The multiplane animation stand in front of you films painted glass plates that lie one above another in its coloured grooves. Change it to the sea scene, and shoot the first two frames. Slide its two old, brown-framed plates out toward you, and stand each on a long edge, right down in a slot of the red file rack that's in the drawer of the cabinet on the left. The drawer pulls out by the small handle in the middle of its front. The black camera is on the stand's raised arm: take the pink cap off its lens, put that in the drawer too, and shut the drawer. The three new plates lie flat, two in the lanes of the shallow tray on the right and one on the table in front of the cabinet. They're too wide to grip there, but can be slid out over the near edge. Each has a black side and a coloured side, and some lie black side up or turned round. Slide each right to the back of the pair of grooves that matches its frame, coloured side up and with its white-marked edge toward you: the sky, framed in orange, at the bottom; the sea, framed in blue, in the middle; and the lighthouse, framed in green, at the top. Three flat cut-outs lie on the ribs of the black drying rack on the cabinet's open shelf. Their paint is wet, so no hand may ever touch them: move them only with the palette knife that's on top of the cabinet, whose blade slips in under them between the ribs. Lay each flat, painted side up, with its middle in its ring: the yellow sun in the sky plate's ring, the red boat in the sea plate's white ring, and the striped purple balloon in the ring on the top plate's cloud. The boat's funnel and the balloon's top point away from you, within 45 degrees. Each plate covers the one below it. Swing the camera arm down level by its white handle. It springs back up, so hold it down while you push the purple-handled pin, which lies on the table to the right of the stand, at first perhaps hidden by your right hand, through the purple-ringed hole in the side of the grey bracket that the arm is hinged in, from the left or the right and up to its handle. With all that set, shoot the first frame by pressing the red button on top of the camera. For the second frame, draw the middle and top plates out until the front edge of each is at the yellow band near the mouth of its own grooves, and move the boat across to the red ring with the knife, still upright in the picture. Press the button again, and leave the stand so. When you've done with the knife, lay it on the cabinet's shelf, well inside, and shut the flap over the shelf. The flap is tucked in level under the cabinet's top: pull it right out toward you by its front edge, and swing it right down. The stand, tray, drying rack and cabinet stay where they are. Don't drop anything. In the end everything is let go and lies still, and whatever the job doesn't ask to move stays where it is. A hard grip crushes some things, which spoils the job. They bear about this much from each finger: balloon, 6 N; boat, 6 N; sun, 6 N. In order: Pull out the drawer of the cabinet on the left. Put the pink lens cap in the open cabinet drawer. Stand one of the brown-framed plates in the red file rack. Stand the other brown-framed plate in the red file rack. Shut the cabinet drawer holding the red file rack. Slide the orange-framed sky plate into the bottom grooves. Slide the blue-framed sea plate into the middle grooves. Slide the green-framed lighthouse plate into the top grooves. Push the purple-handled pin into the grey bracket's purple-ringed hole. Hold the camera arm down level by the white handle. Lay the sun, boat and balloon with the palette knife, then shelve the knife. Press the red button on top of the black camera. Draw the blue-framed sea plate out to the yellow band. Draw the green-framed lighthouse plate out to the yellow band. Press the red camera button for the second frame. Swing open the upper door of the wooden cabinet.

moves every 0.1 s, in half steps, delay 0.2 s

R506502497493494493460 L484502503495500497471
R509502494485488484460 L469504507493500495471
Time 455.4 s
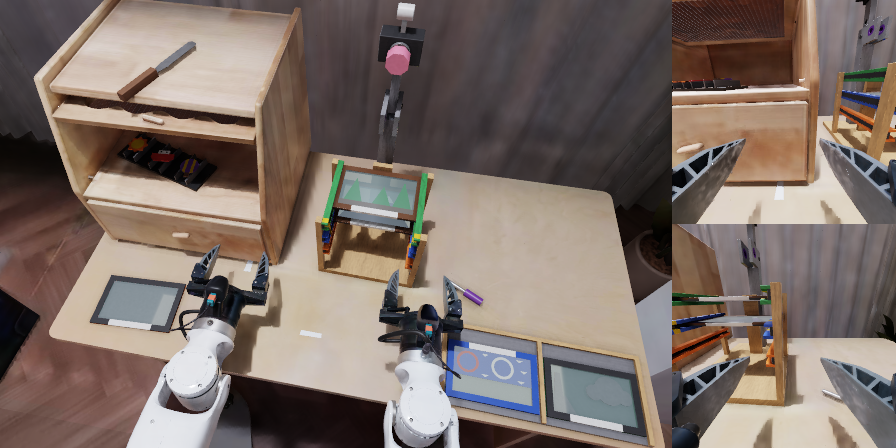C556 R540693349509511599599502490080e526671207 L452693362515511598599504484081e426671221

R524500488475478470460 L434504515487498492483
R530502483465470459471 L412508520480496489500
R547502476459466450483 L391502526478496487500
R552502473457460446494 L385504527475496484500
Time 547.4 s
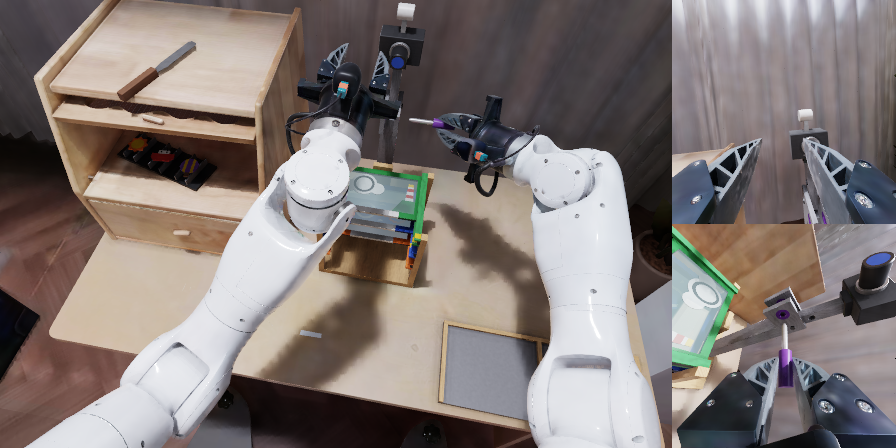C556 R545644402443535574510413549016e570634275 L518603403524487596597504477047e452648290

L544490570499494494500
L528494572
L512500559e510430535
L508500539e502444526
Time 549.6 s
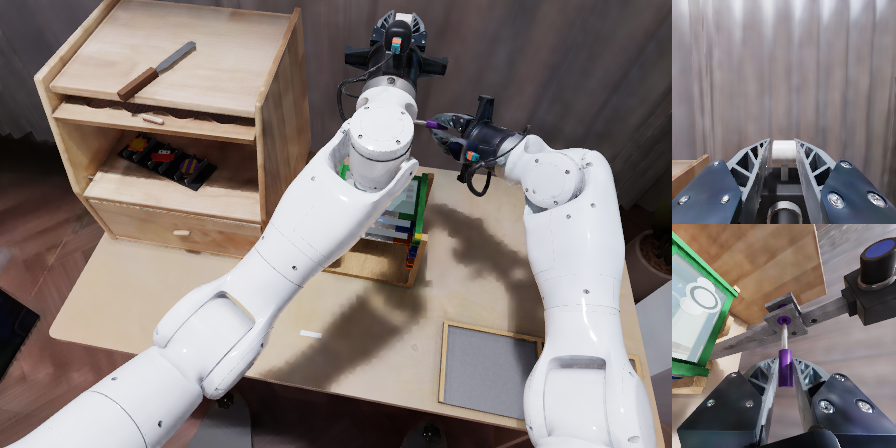C556 R545644402443535574510413549016e570634275 L525600408520491598598500480026e460638295

L482548416488500502490
L483556420488500502490
L486568425486500502490
L487574431486500502490
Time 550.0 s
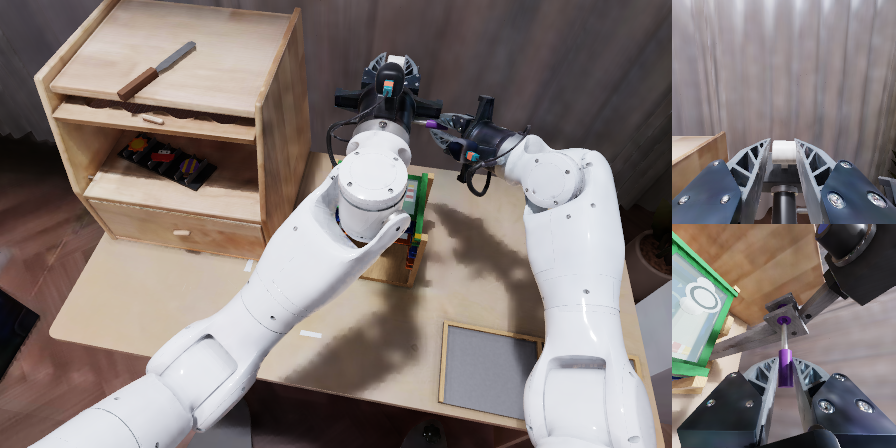C556 R545644402443535574510413549016e570634275 L521609388519500598598500481026e454652286

L488582441487500504490e469544458
L490588449488502504490e465540461
L492594461488502504490
L493600469487500504490
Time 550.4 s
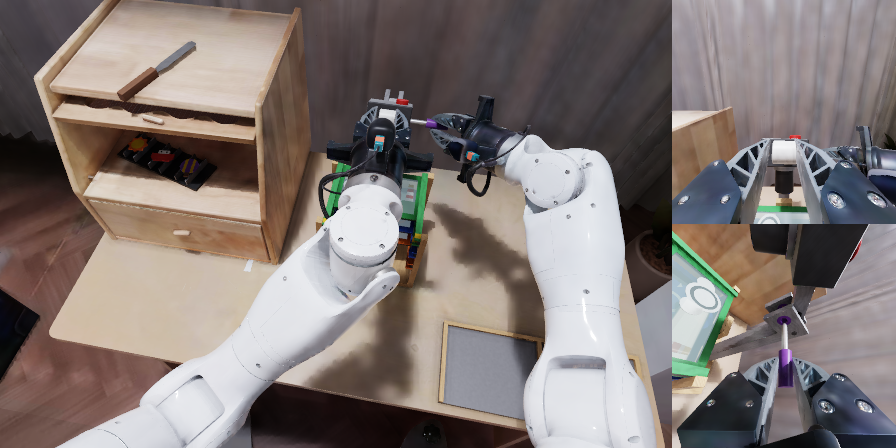C556 R545644402443535574510413549016e570634275 L519623378520507598598500480026e451659278

L497590480488500504490
L498578488488500502490
L499554496492500501490
L500538498
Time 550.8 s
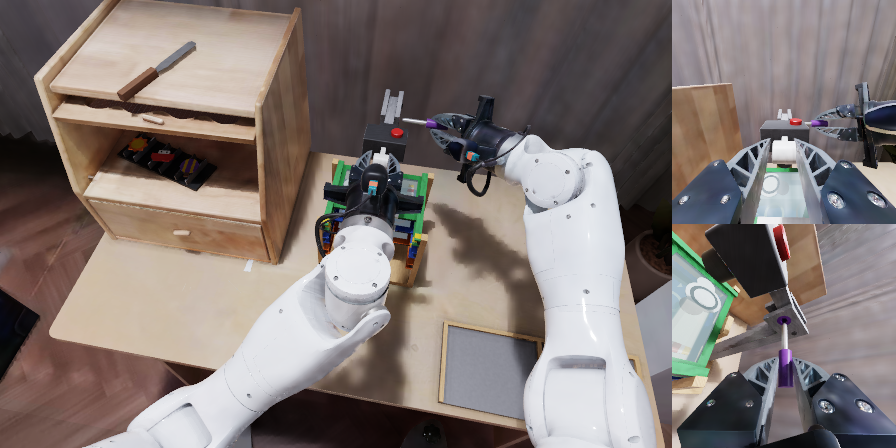C556 R545644402443535574510413549016e570634275 L518640373519516597598500481026e447665271

L500520500
L500510500
L500504500
L500504500
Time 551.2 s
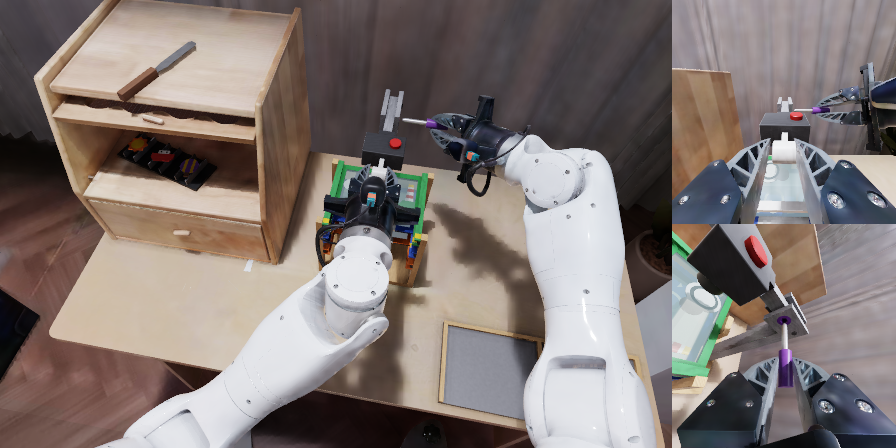C556 R545644402443535574510413549016e570634275 L518643373519516597598499481026e446665270

L500504500
L500504500
L500504500
L500504500
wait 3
R496500499
R491498497
R488498500
R486500502
R485502505
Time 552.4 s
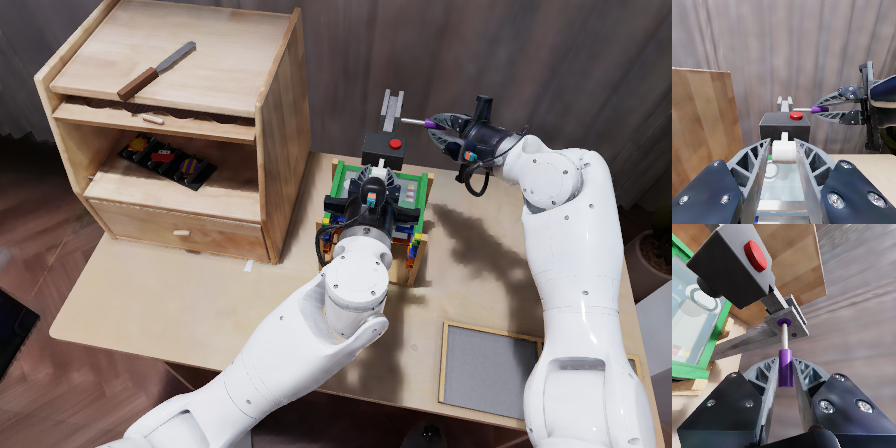C556 R544644402443535574510413549016e569635275 L518644373519516597598500481026e446666270

R482500503
R490500502
R494500501
R496500501
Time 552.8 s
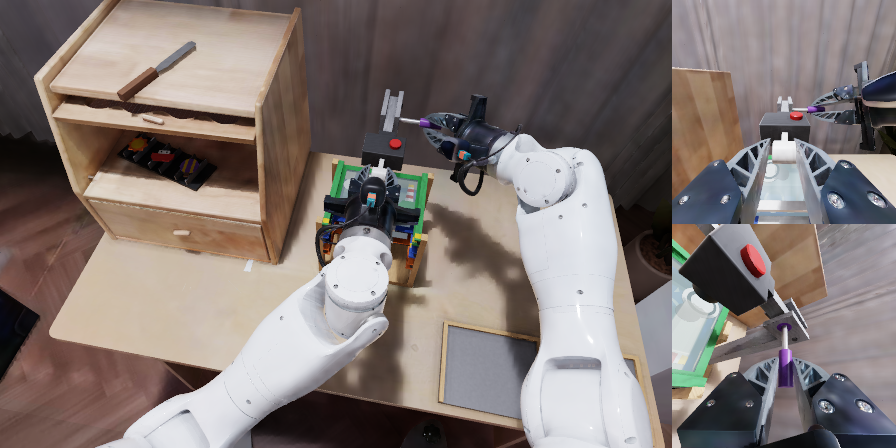C556 R541644403443535574510413549016e569635275 L518644373519516597598500481026e446666270

R496500501
R496500501
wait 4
R492500501
R484498503
R473498506
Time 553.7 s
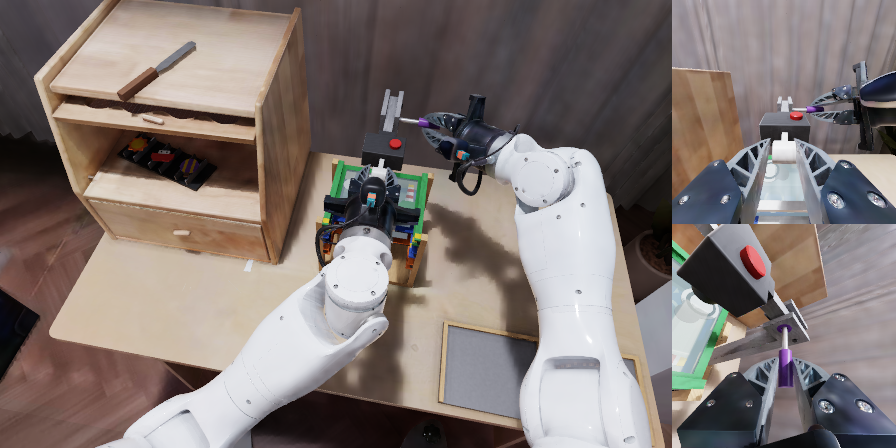C556 R541644403443535574510413549016e568635276 L518644373519516597598500481026e446666270

R467500507
R471500507
R477500506
R483500505
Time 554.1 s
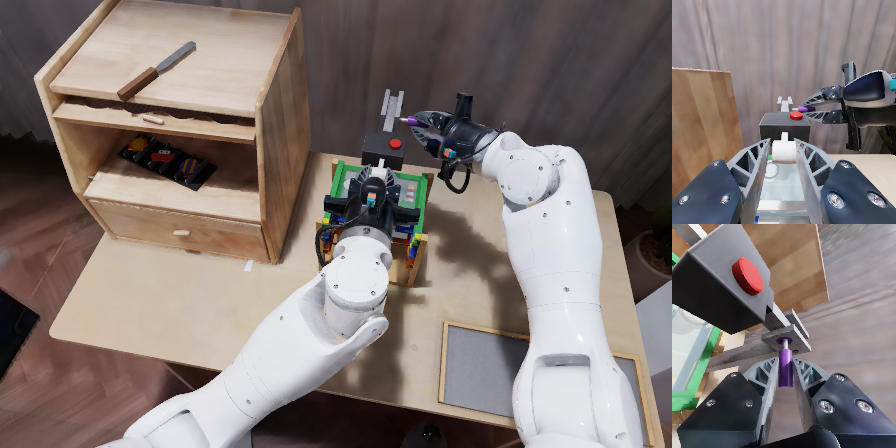C556 R534644404443535574510413549016e566636277 L518644373519516597598500481026e446666270

R487500504
R496500503
hold
hold
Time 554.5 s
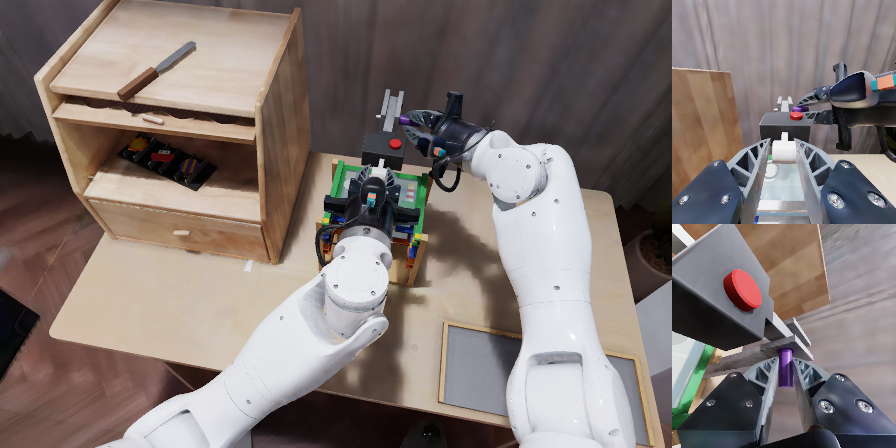C556 R532644405443535574510413549016e565636277 L518644373519516597598500481026e446666270

hold
R498498502498500500518 L500502500498500500518
R498498502498500500518 L500502500498500500518
R500498500500500500514 L500500500500500500516
R506502499 L500490500
R506502499 L500490500
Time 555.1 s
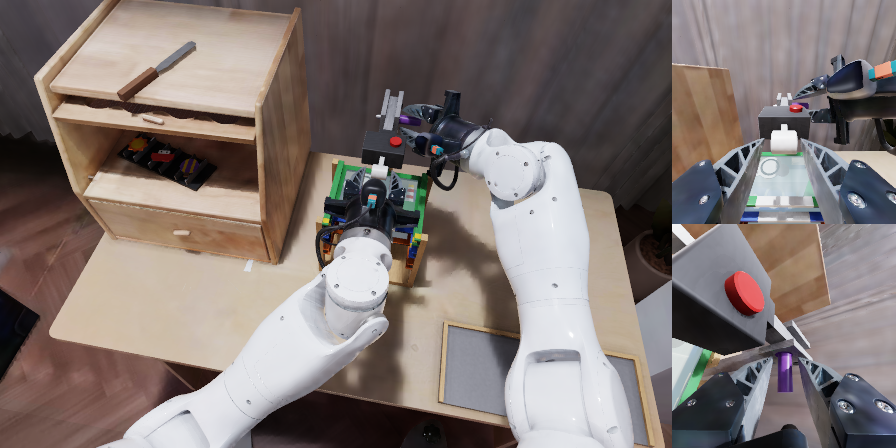C556 R532644405443535574510413549032e565636278 L518645373519518596598500480043e446666270

L500492500
L500494500
R522500496 L495490481
R541500493 L492488461
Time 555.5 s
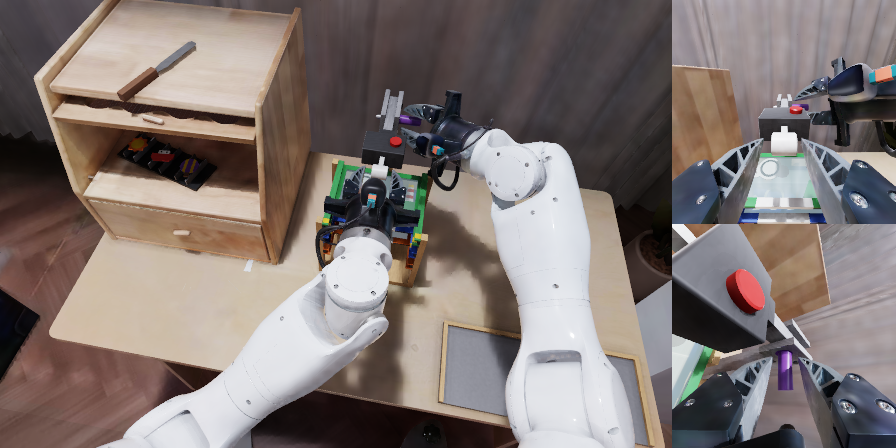C556 R532644405443535574510413549032e566636277 L518645373519517597598500480043e445666269

R552496485499502496500 L469482456500504500500
R550490482499502494500 L447474462500506498500
R529476465494504479500 L410460484499510496500
R508466448488508463500 L387452500499514496500
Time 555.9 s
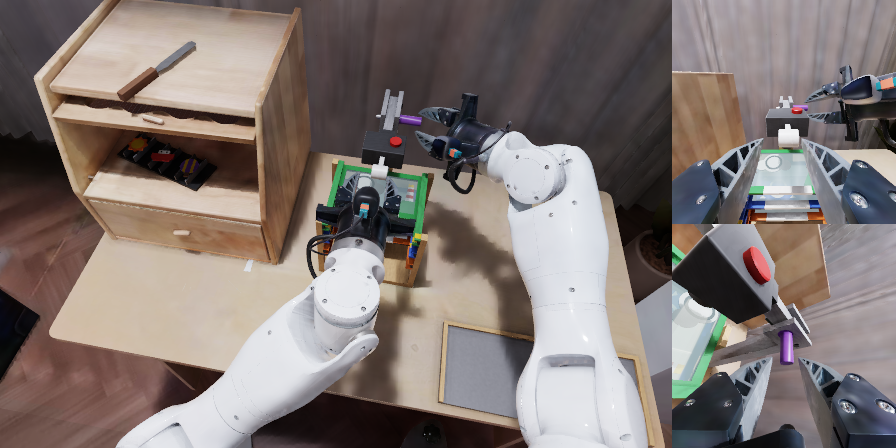C556 R542643401446540574507414551032e570634274 L510640365523518596597500477043e437668266

R475452433487506456469 L364442514501510496500
R461454423484504450469 L366442512501512496500
R447462434485502460482 L364444514501512496500
R439474447489500471500 L363446518501510496500
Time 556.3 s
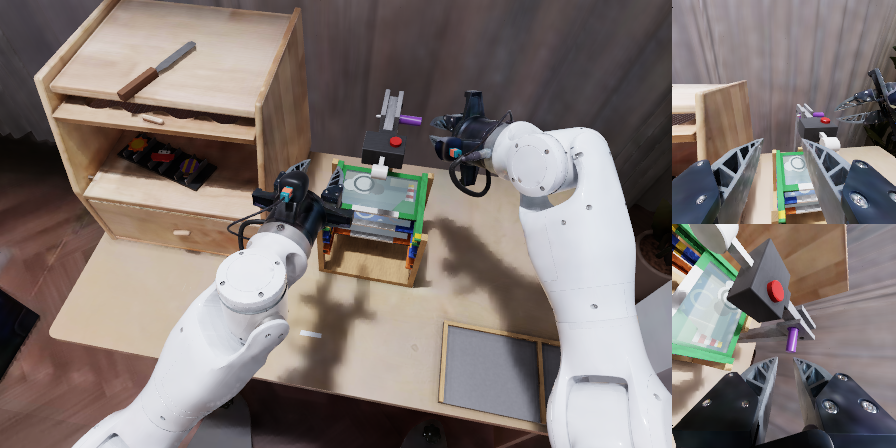C556 R541638389465561571487422561000e575632271 L489631366533518593594497467043e421668265

R451490463491498481500 L362452527502510498500e375458502
R464490478494498489500 L361456531502508500500e364444498
R484494490 L359464541502506502500
R489496498e510482498 L362474551502506502500
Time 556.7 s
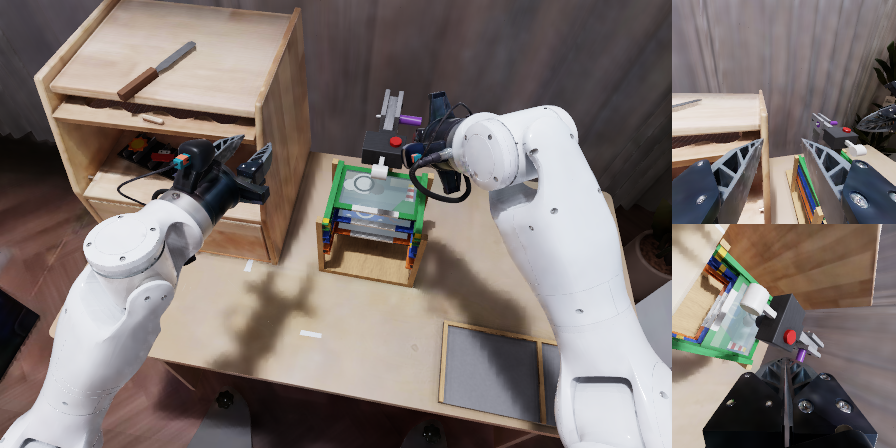C556 R533635381475571566477429567000e576628273 L462621370542516589591495458043e399661265

Re513480496 L362486563502506502500
L365494569500504502500e418424491
L371504576498502502500e436426504
L375506579501502504500
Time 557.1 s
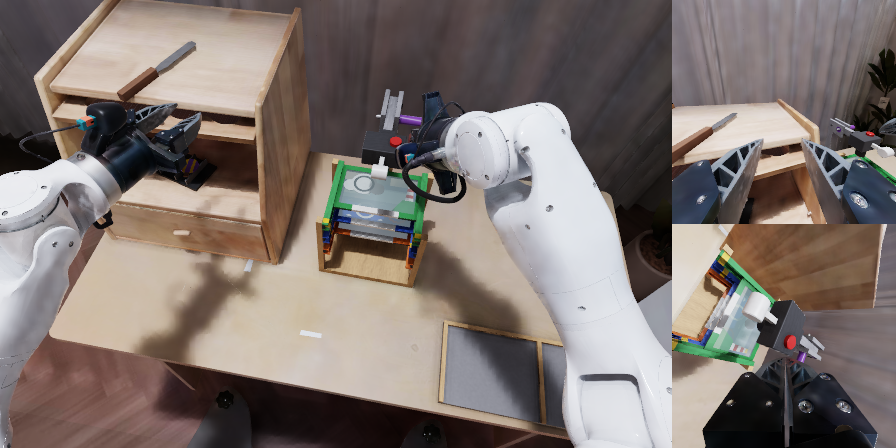C556 R531635381475571566476430567000e577625273 L437616381548515586587497452043e380648264

L392508572501502504500
Re512484496 L407510562499502504500
Re511482494 L436508543
R506500499 L454506530
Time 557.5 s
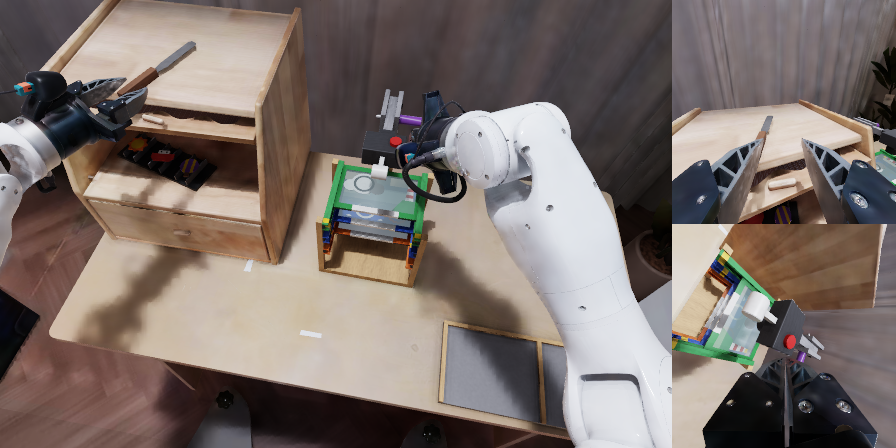C556 R531635381475571566476429567000e577625273 L416617395551515585586500448043e372637267

L480506513
L491502506
hold
hold
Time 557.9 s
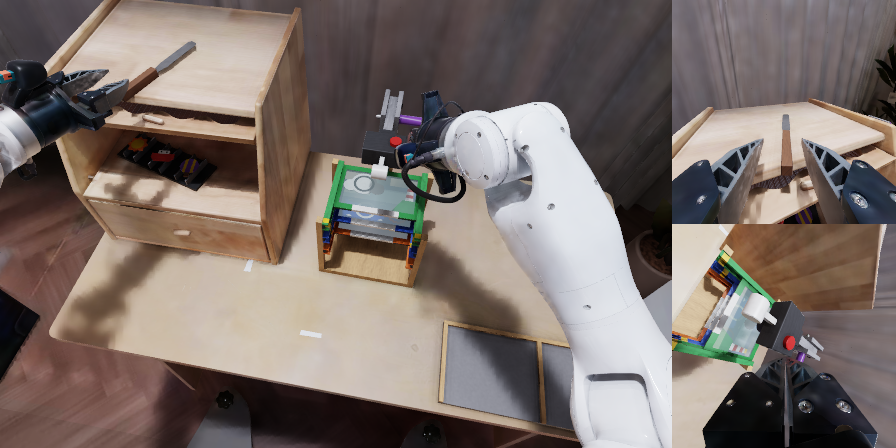C556 R531635381475571566476429567000e578623273 L411617399550516585586500449043e372634270

hold
hold
hold
hold
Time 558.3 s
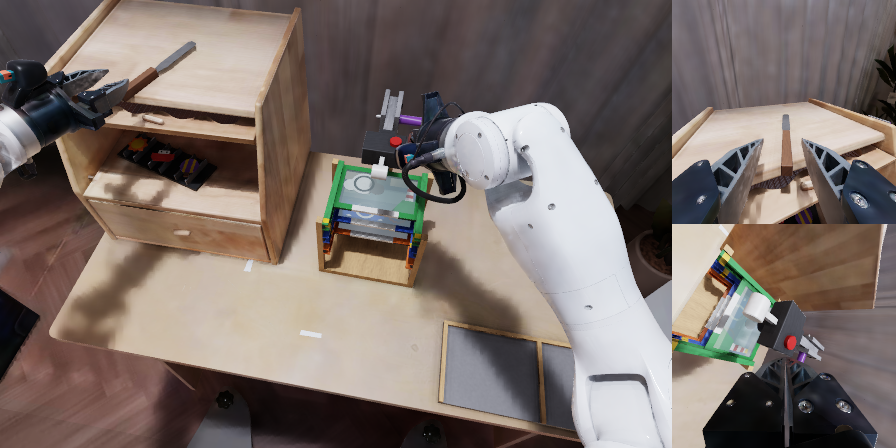C556 R531635381475571566476429567000e579623272 L410617399550516585586500449043e372634270

L510506511
L520512523
L523522527
L519528527
L514526522
L509522517
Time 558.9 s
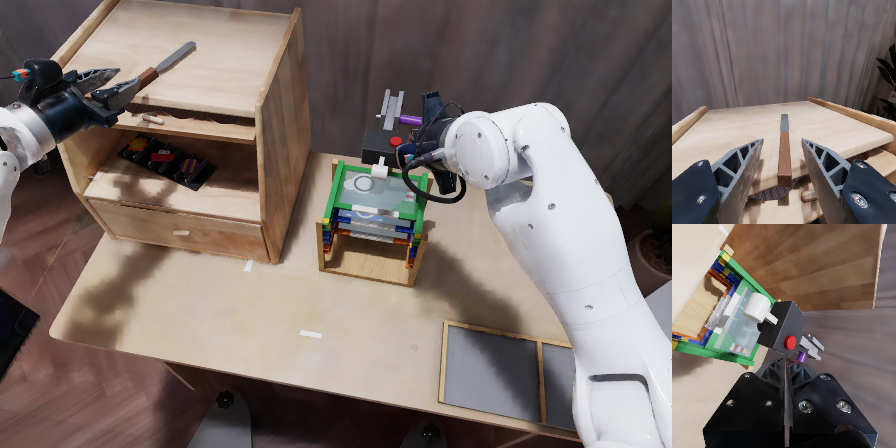C556 R531635381475571566476429567000e579623272 L415622404550516585586500449043e375636274

L503510508500500500460
L502504502500500500460
L502500500502500500470
L502500500500500500487
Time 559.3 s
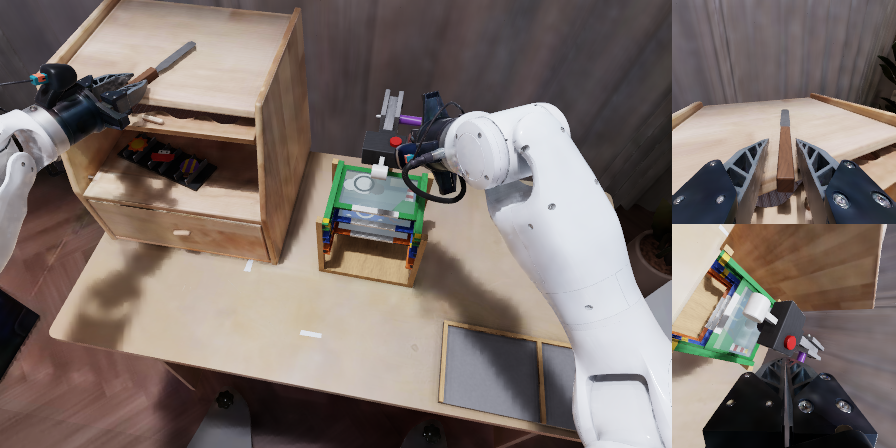C556 R531635381475571566476429567000e579623272 L415624406550516585586500449014e376636275

L502502500500500500487
L500500500500500500486
hold
hold
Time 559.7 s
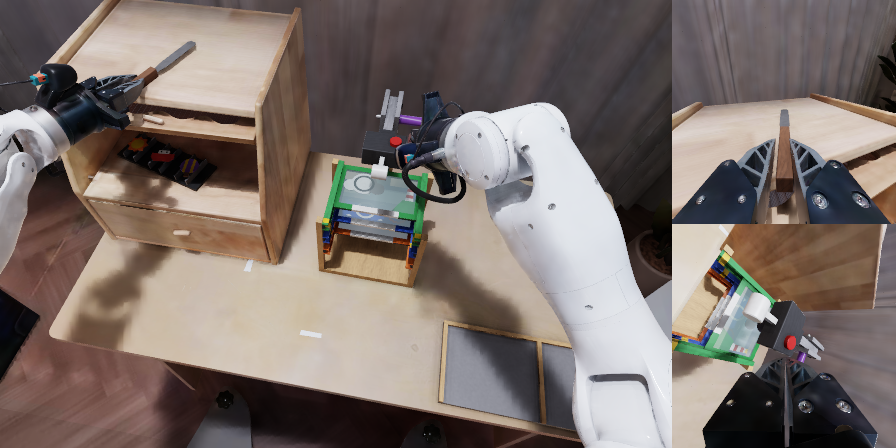C556 R531635381475571566476429567000e579623272 L415624406550516585586500449014e375636274

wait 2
L496486487504500497490
L490470475505500495490
L471442448506500497490
L458426426
L449426411
L448438405505500503490
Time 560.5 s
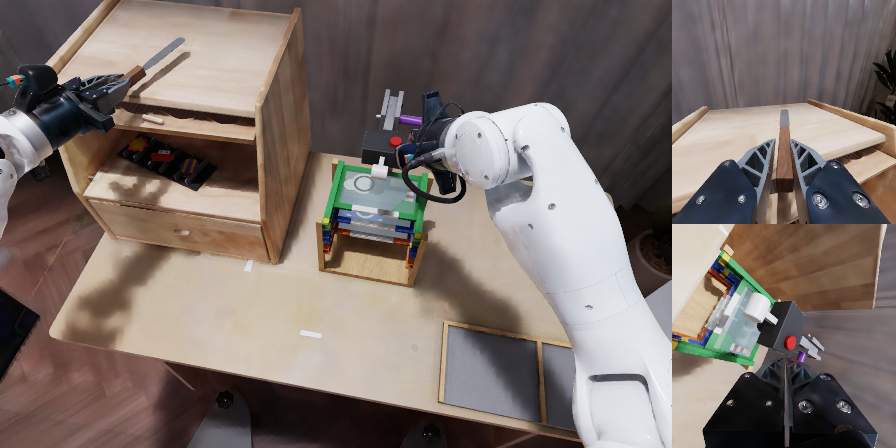C556 R531635381475571566476429567000e579623272 L410615396551513585586499449014e371635266

L447484399
L445518398
L446564403
L447578411504496499490
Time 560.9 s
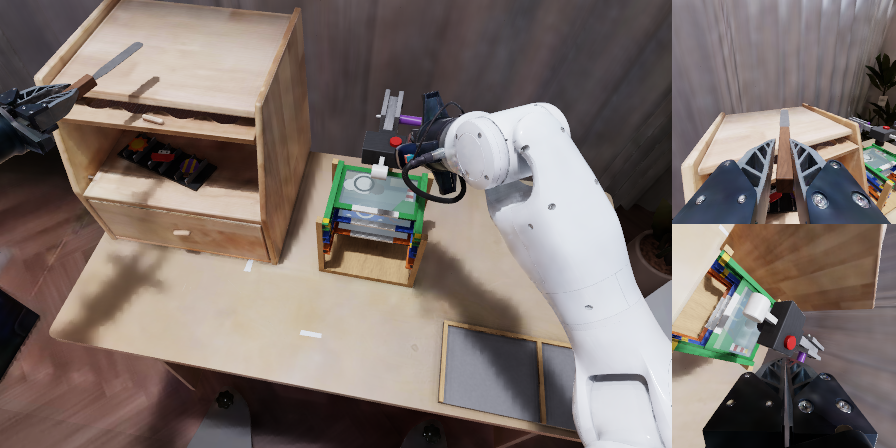C556 R531635381475571566476429567000e579623272 L400612376551513585586501448014e368637249

L449598423
L451602433
L444612454498496500490
L435620472496494499490
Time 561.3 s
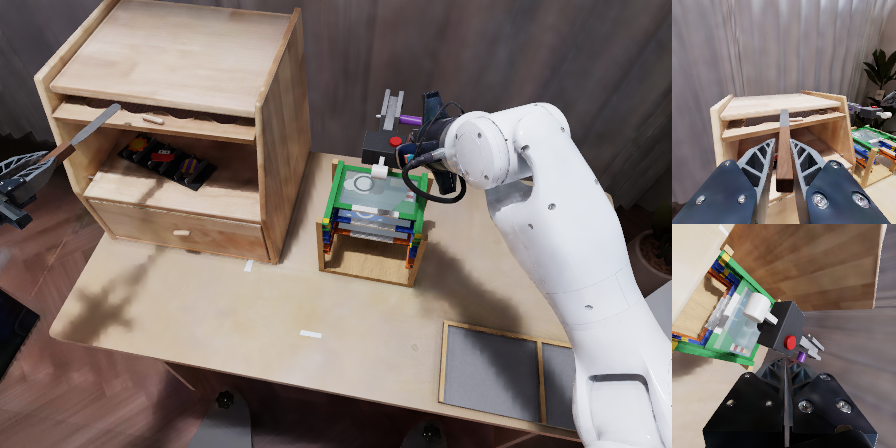C556 R531635381475571566476429567000e579623272 L390631359550511586586502449014e374646232

L434622503494494499490
L431622525494494499490
L438612545494496501490
L444610554494496501490
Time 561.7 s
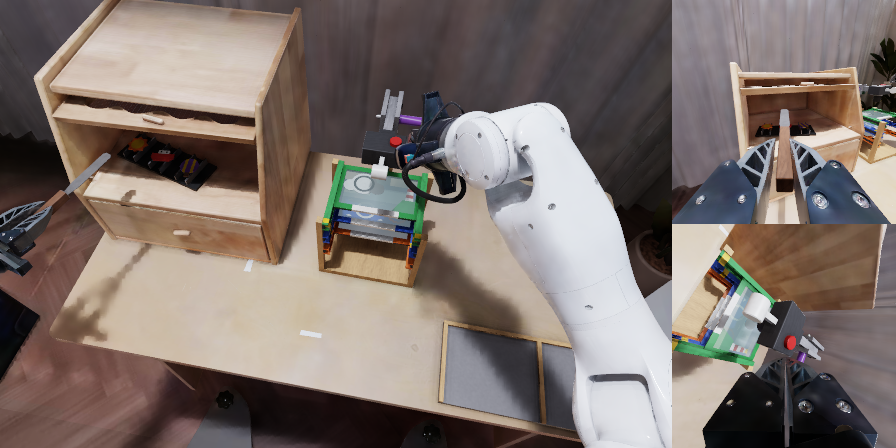C556 R531635381475571566476429567000e579623272 L377654359547513587588501452014e377649230

L476580563e504512576
L503558566496498499490
L517528554
L514518538
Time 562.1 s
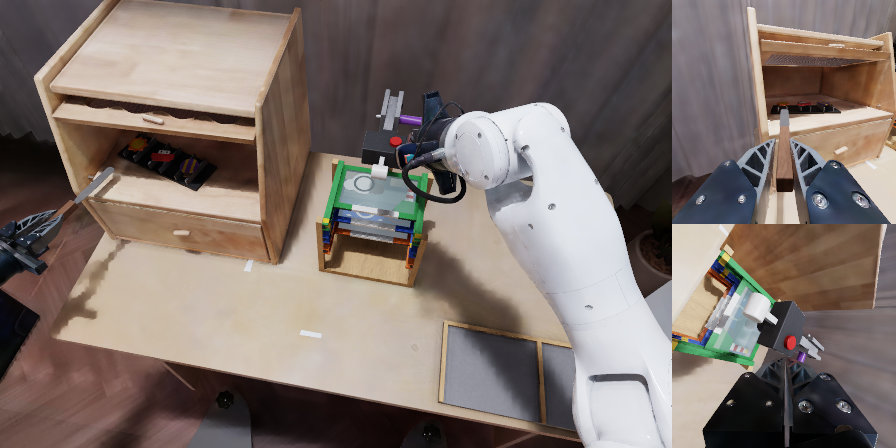C556 R531635381475571566476429567000e579623272 L372671371545515588589501454014e376650242

L507506519
L503500506
hold
hold
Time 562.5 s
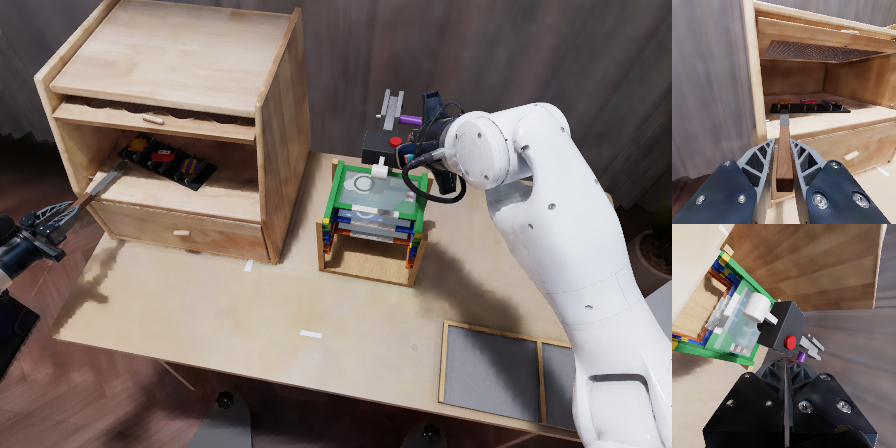C556 R531635381475571566476429567000e579623272 L373673375545516588589500454014e378651248

hold
L504498512
L510498525
L519496540
L524498549
L524496545
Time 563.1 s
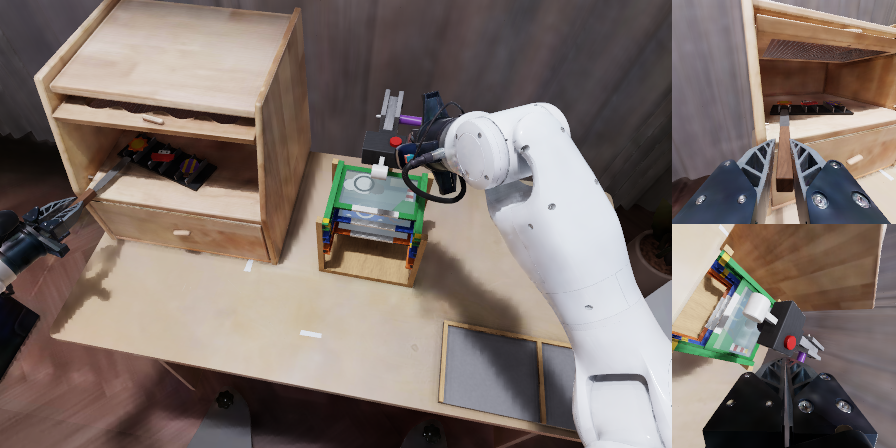C556 R531635381475571566476429567000e579623272 L375673380545516588589500454014e378651252

L520496535
L509488519
L503480508
L500476502
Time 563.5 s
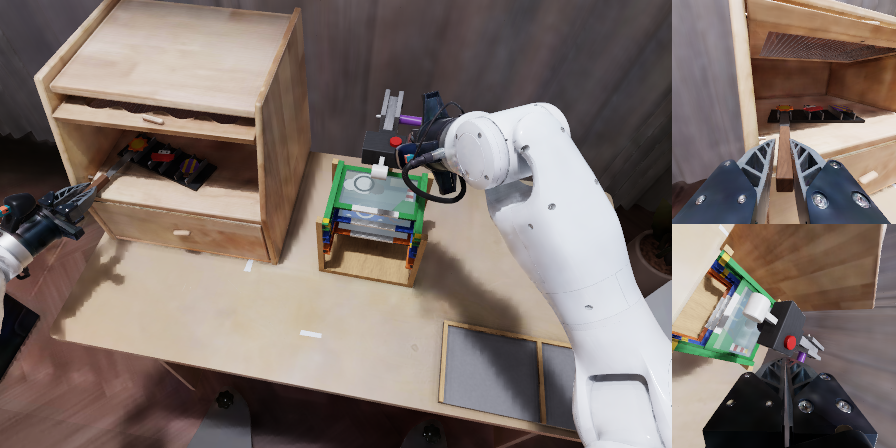C556 R531635381475571566476429567000e579623272 L379672387545516588589500454014e379651257

L498478500
L498488500
L498494500
hold
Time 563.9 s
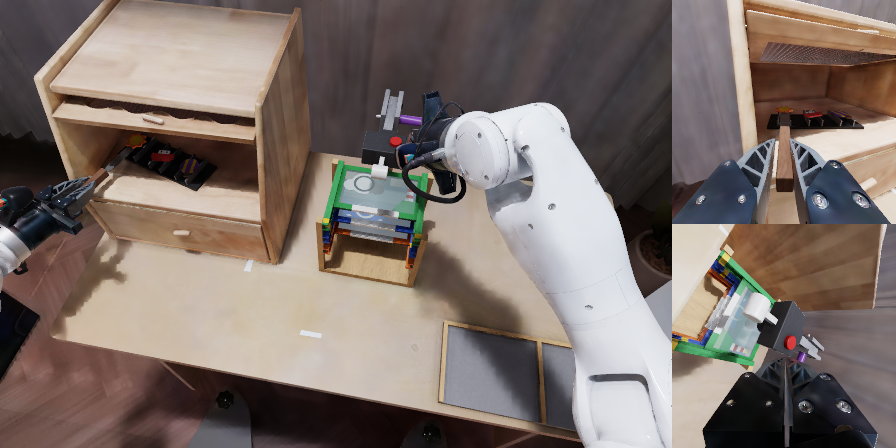C556 R531635381475571566476429567000e579623272 L379669387545516588589500454014e379651257

hold
L492494487
L486490474
L474486452
L469480436
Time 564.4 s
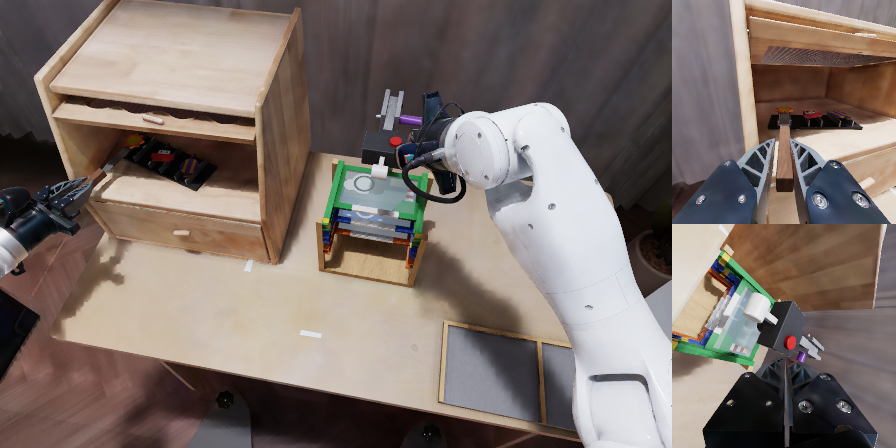C556 R531635381475571566476429567000e579623272 L377668383545516588589500454014e378650252

L481480434
L498480438500502500490
L533488444500504500490
L561490452500504500490
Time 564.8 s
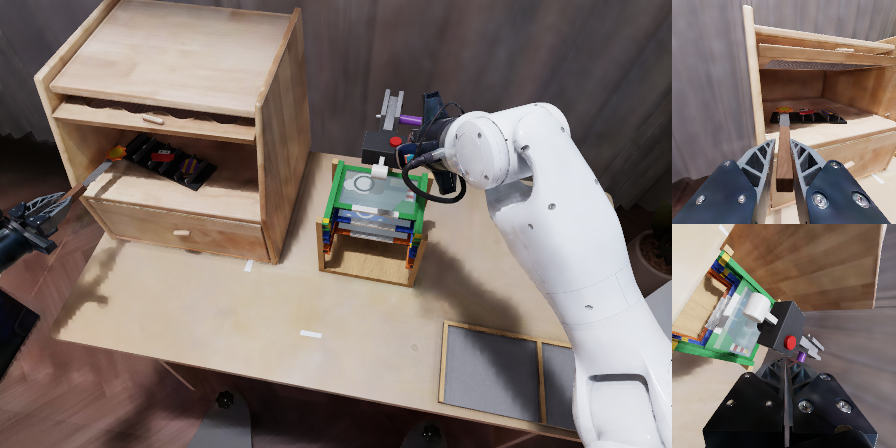C556 R531635381475571566476429567000e579623272 L375665370546516587589500454014e377651241

L582492454500506500490
L586492456500506502490
L588494455502506502490
L588492453502506500490
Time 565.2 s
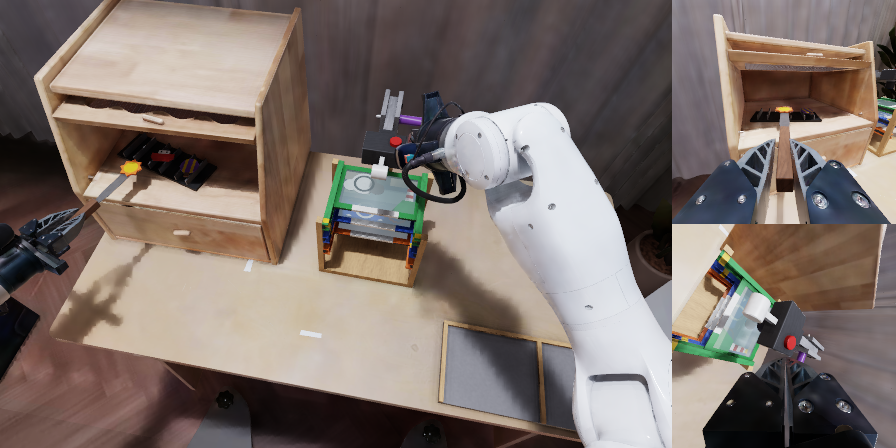C556 R531635381475571566476429567000e579623272 L388664362548517586587499451014e380652230

L588494453500506500490
L588494455500506500490
L590494455500508500490
L590496455500508500490
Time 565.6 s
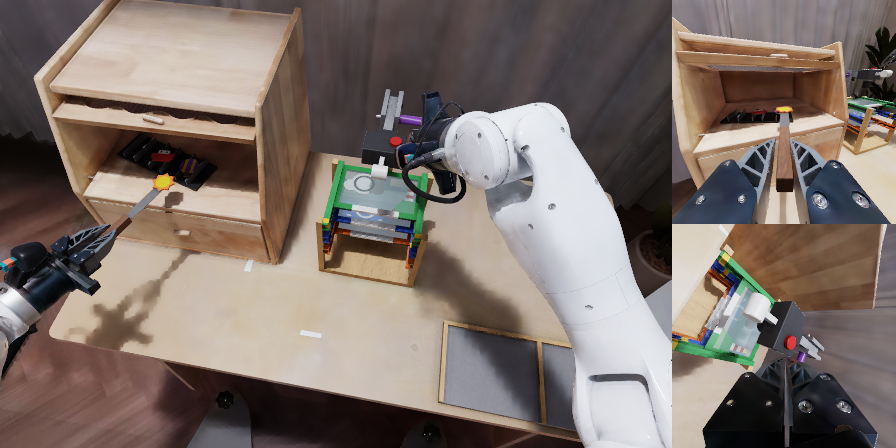C556 R531635381475571566476429567000e579623272 L408663352551517584585500448014e386654219

L590498457502506500490
L590502457500506500490
L592504457500506500490
L593504459500506500490
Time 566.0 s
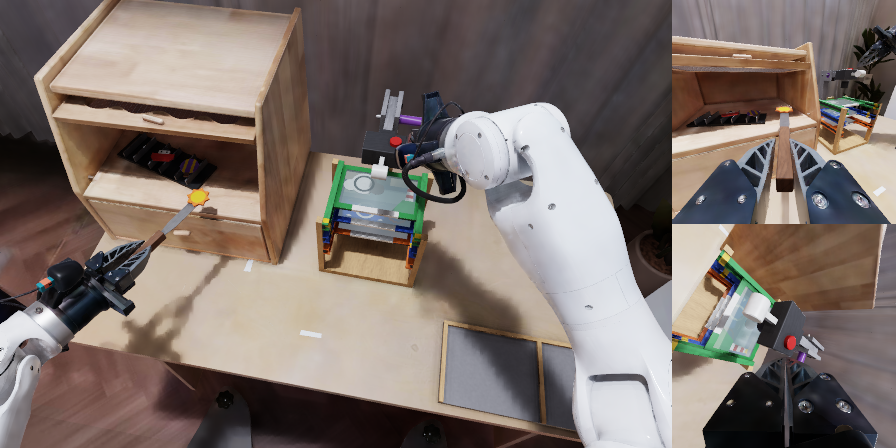C556 R531635381475571566476429567000e579623272 L423663344554517582584500445014e391654212

L595508460500506498490
L593510462500506498490
L593514464500506498490
L594516466502506498490
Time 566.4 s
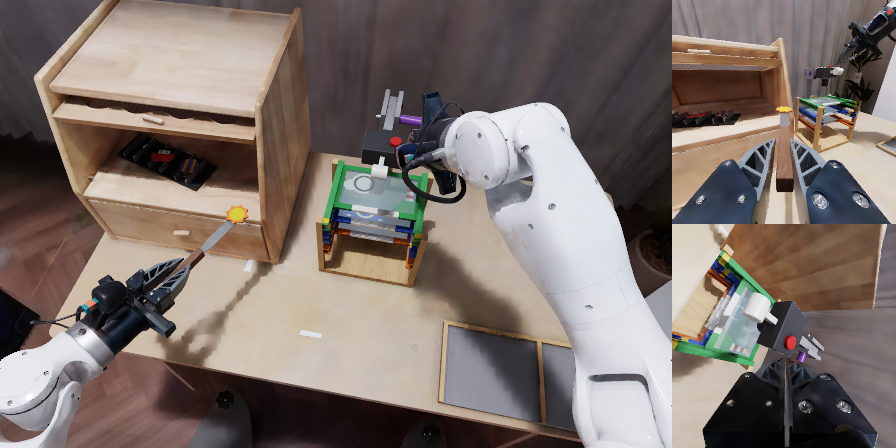C556 R531635381475571566476429567000e579623272 L443666336557517581582500442014e396654205

L596522468500506498490
L594526470
L593530475500504498490e536516496
L594532479500506498490
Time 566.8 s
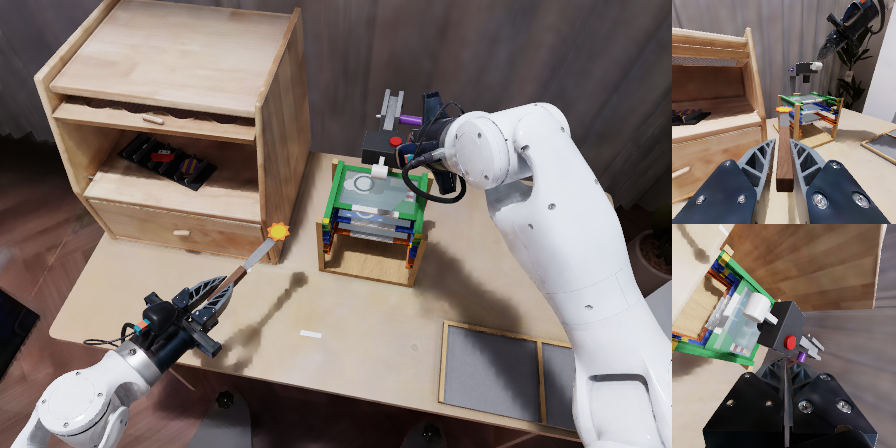C556 R531635381475571566476429567000e579623272 L461671330559517579580501440014e402656203

L591538487
L592538491
L589542502
L587544510498500498490
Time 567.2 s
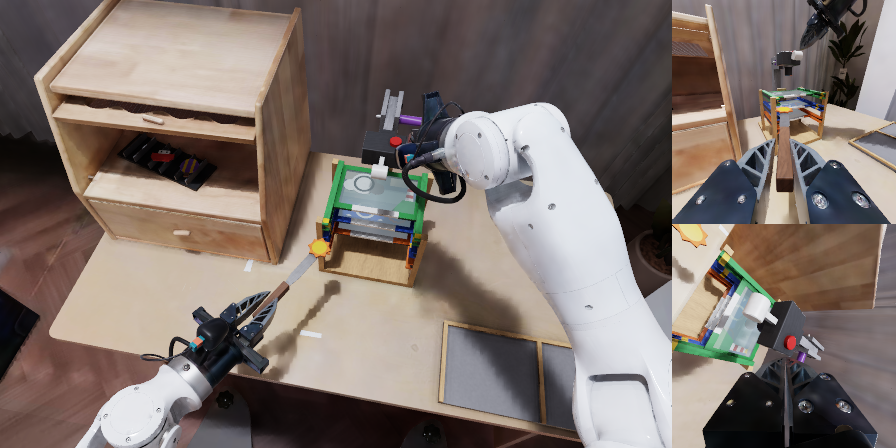C556 R531635381475571566476429567000e579623272 L479678328560517578579501439014e409660205

L566542530496496501490
L550538545496494503490
L529528552496492503490
L521524551496494501490
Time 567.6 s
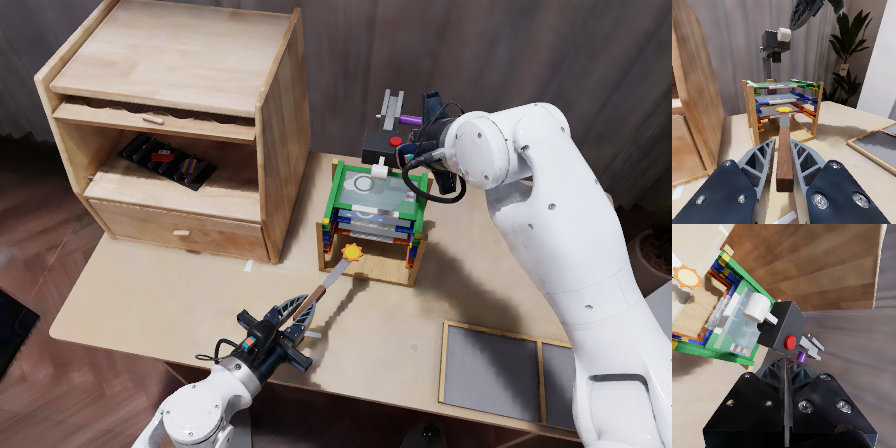C556 R531635381475571566476429567000e579623272 L490686334557519580581500442014e417665211

L512518539498496502490
L508514527498496502490
L506506513
L503500506
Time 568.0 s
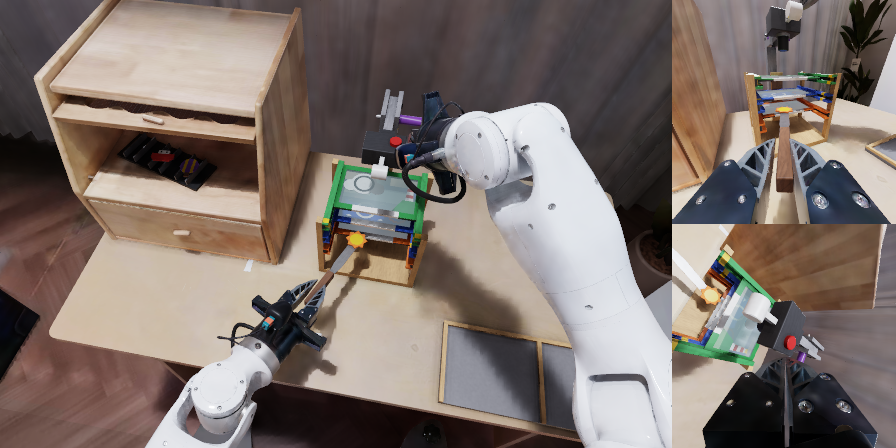C556 R531635381475571566476429567000e579623272 L492690342554522582584500445014e422669217

hold
hold
L512496512498500502490
L521492527495500505490
L534482547491502506490
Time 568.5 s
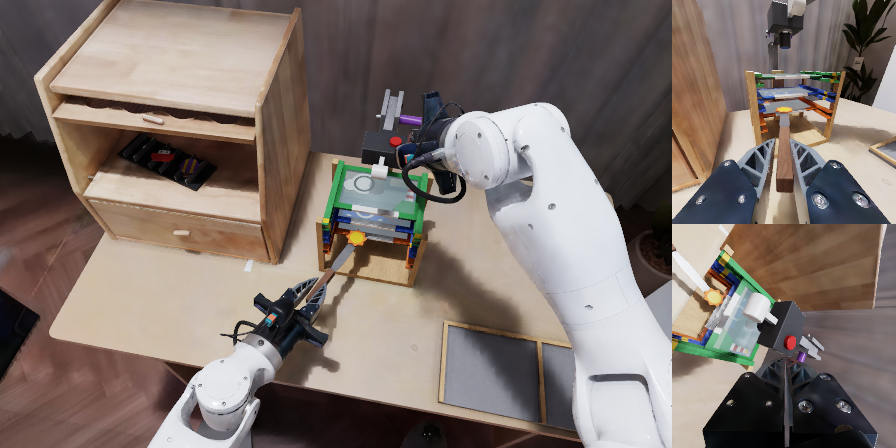C556 R531635381475571566476429567000e579623272 L493690344553524581584500446014e425670222

L542480560489502508490
L547476565489500508490
L549480563489500508490
L536482549489500508490
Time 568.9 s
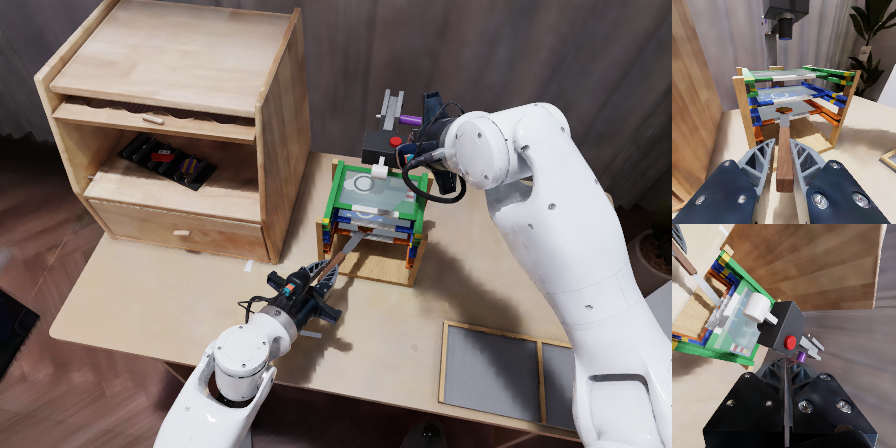C556 R531635381475571566476429567000e579623272 L500687354552533579584500445014e431672231

L526486534489502508490
L515490520489502508490
L510490513489500508490
L507492505493500505490
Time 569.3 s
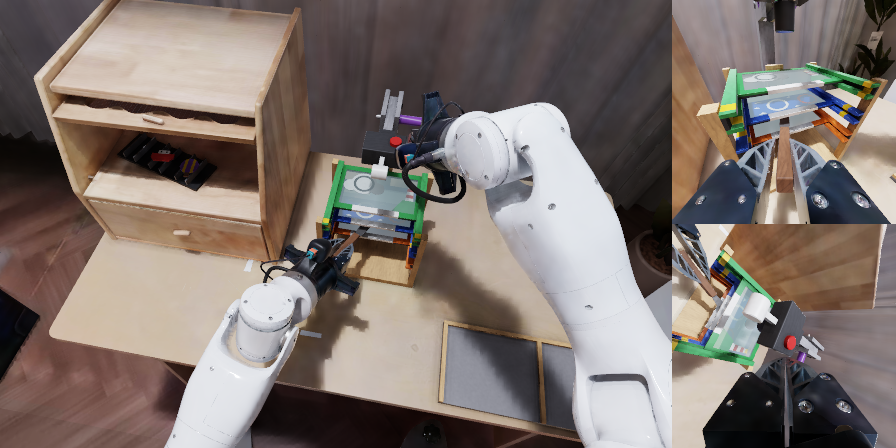C556 R531635381475571566476429567000e579623272 L505684362549544575584500445014e438673243

L506496501
L496500488
L489498480
L483500470
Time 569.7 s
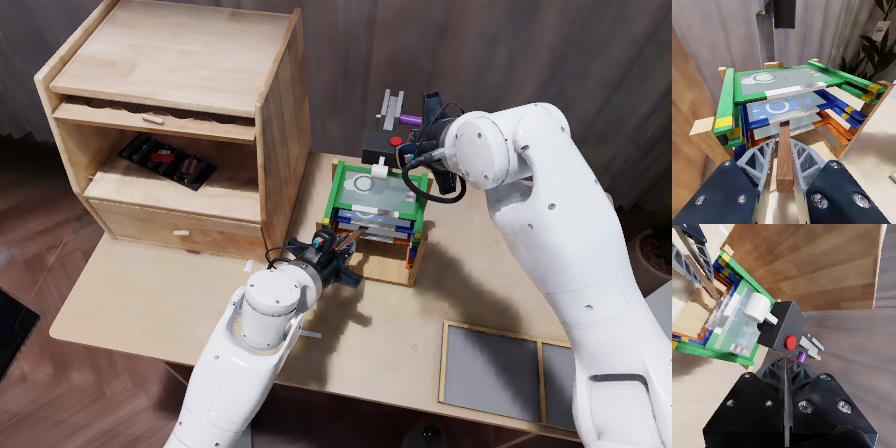C556 R531635381475571566476429567000e579623272 L506684362548546575584501445014e438673245

L483500468
L482502466502502498490
L480504467505502495490
L478518465516500489490
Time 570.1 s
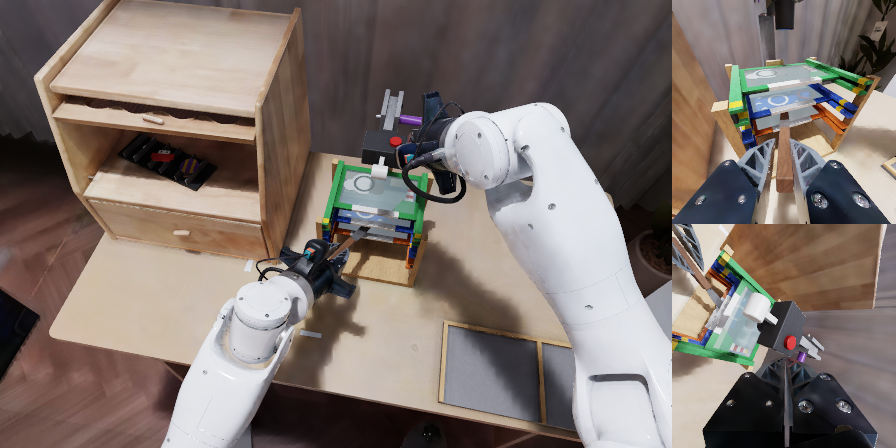C556 R531635381475571566476429567000e579623272 L501684355549545575583500445014e434673237

L476530463527500481490
L478538465520500485490
L480532475513498492490
L492512489508500497490
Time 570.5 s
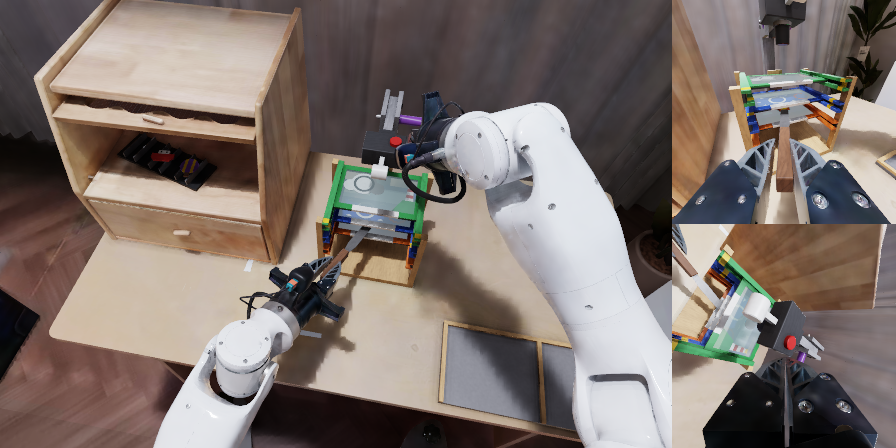C556 R531635381475571566476429567000e579623272 L498688349553528580583500445014e429672228

L497512496
hold
Le508500497
Le508500497
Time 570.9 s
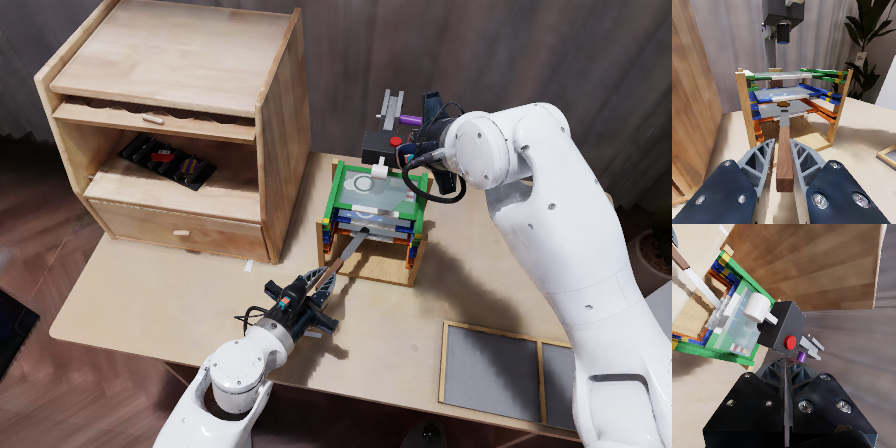C556 R531635381475571566476429567000e579623272 L497689348553525581583501445014e427671224

hold
hold
hold
hold
